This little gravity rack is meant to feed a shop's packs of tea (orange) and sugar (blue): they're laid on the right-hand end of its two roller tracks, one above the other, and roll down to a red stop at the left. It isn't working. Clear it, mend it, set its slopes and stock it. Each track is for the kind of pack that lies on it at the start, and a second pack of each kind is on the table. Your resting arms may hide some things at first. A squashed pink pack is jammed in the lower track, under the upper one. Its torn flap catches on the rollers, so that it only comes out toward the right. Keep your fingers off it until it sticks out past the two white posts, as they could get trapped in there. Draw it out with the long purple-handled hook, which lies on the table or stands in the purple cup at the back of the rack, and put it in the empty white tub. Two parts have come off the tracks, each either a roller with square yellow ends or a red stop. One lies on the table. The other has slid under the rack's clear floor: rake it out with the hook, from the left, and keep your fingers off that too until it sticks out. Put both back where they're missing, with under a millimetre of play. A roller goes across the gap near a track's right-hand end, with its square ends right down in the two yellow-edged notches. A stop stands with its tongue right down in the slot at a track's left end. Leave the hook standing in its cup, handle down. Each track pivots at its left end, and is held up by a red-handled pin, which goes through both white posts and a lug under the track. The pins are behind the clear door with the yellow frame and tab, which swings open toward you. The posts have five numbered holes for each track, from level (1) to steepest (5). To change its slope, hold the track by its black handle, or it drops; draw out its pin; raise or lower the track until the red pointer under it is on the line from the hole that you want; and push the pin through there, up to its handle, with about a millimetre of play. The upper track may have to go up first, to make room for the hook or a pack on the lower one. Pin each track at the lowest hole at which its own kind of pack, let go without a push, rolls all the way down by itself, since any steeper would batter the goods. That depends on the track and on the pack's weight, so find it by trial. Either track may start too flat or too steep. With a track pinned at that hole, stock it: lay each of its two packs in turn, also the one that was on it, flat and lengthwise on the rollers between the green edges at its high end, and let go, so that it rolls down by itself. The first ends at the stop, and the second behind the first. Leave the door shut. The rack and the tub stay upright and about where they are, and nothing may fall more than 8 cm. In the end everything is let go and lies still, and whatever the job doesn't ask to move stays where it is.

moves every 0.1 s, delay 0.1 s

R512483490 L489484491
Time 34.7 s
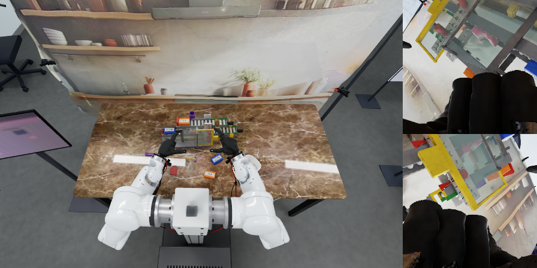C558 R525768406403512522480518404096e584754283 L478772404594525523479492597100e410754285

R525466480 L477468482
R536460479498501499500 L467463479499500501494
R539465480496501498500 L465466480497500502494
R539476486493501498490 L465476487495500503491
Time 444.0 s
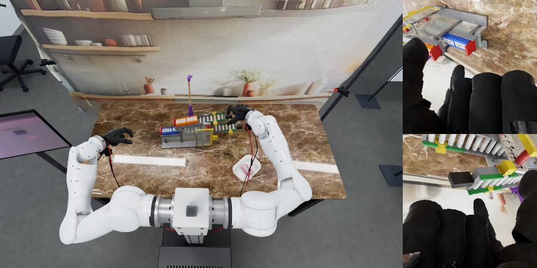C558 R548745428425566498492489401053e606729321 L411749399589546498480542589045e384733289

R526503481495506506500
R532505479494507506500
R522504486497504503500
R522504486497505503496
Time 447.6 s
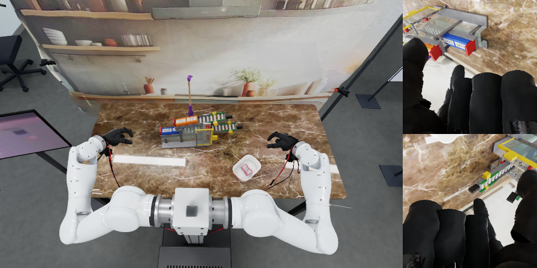C558 R595749391407534516469454417052e613725278 L411749399589546498480542589045e384733289

hold
hold
hold
hold
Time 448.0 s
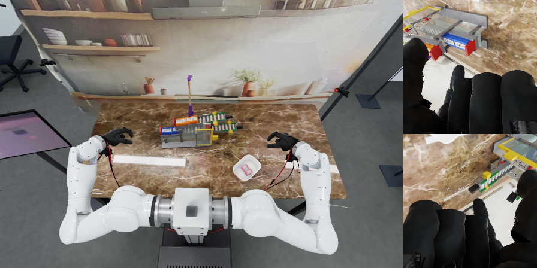C558 R595749391407534516469454417052e613725278 L411749399589546498480542589045e384733289

done
